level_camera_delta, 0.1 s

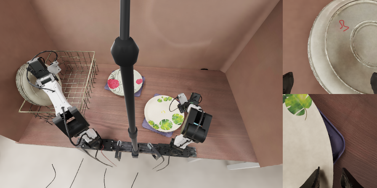R 330 914 490, -5 83 56, 90 -20 39, 21. L -584 610 527, -72 45 53, 37 89 -27, 89. Camera 964, 2 84 54, 100 -2 0

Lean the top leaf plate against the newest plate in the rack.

R498509496497500501499 L573510490496529497501
